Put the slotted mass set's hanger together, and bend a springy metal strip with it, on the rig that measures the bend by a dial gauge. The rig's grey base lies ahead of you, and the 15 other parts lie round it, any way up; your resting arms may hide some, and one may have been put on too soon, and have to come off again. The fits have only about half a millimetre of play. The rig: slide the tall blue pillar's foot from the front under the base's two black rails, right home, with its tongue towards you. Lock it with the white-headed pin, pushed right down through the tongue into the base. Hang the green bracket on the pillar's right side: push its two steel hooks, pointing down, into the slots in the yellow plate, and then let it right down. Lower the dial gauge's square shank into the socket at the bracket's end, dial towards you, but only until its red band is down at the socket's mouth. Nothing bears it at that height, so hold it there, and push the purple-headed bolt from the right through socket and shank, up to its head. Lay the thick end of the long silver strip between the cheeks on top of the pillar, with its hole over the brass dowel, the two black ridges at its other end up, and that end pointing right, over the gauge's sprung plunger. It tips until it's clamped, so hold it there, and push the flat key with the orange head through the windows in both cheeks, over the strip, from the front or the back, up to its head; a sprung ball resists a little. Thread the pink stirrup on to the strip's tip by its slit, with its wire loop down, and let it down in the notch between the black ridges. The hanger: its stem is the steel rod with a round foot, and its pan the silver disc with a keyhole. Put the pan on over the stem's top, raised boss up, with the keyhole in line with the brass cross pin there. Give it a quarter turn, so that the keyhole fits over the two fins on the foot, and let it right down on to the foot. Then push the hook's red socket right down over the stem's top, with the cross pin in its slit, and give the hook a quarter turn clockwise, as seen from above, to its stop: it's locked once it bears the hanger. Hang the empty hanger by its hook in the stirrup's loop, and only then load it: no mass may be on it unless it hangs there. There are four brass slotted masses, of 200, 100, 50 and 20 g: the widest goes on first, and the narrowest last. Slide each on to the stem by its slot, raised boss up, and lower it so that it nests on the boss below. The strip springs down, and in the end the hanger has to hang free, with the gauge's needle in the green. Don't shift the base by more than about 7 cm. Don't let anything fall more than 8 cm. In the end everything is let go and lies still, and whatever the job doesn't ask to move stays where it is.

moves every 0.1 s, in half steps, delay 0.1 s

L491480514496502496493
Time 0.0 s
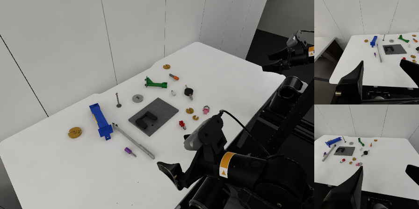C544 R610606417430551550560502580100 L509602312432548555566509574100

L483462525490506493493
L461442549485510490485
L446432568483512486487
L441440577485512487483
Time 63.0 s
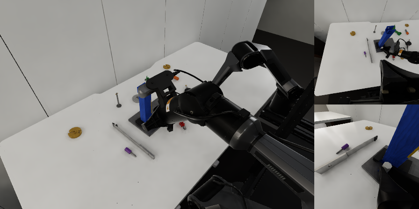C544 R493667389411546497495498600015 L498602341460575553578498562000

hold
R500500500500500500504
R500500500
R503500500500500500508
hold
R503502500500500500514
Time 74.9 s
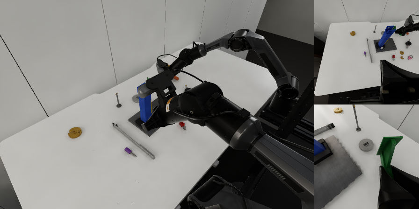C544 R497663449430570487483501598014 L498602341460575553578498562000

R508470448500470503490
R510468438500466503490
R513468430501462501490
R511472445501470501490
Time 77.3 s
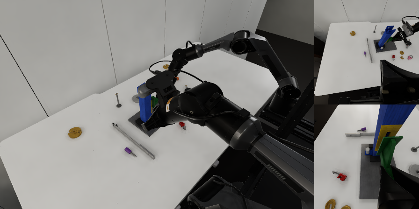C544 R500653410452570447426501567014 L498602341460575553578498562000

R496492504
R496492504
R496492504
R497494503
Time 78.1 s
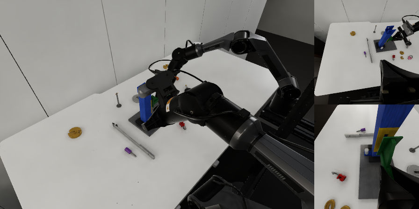C544 R499652411452570447426500568014 L498602341460575553578498562000

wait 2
R500500494
R499498490497498500490
R499500490
R497500491
R496500493
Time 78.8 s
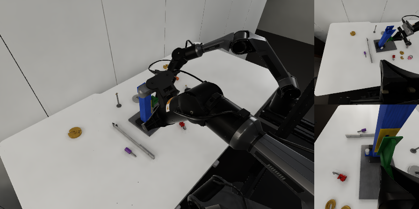C544 R499652410453570446426501567014 L498602341460575553578498562000

R495498491
R495498491
R496500493
R496500493
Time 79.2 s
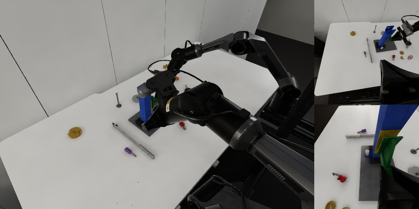C544 R498652409452570446426501567014 L498602341460575553578498562000

R496500493
R496500493
R496500493
R497500494
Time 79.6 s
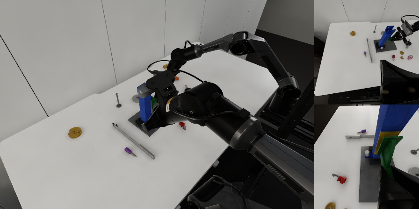C544 R498652409452569446426501567014 L498602341460575553578498562000

hold
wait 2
R496502493
R495502491
R490500490
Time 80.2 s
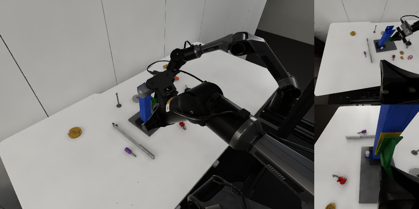C544 R497652408453569446426502567014 L498602341460575553578498562000

R489498488
R492500491
R496500499
hold
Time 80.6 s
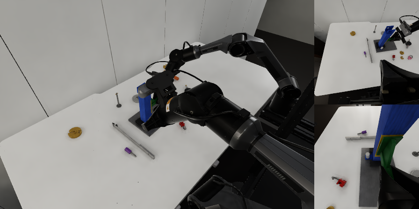C544 R496652407453569446426501567014 L498602341460575553578498562000

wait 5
R499502499501500499490
R500504500504500496490
R500510503
R501514504501502499490
R501518507
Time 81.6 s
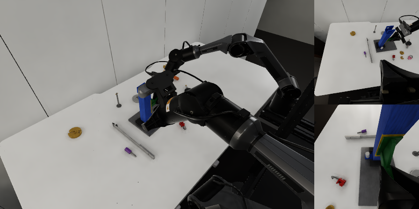C544 R496653407454571447425501566014 L498602341460575553578498562000

R500516506
R501512504
R501510504
R501510504
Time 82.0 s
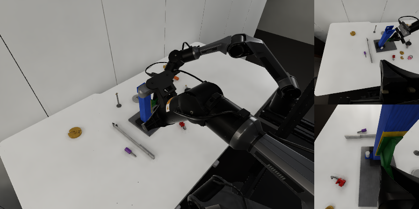C544 R496654407454571446425502567014 L498602341460575553578498562000

R501508504
R501508504
R501508504
R503508503
R503506503
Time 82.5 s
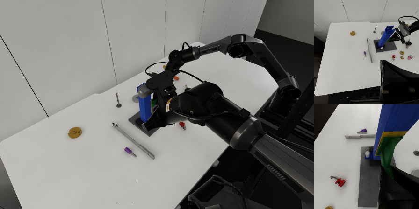C544 R496654407454570446425501566014 L498602341460575553578498562000

R501506504
R503506503
R503504503
R503504503
R501504501
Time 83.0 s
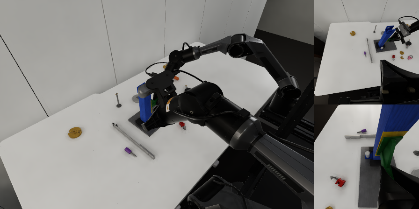C544 R496654407453570446426502567014 L498602341460575553578498562000

R501504501
R501504501
R501504501
R501504501
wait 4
R500502500500500500504
R500500500
R500500500500500500508
R501498501
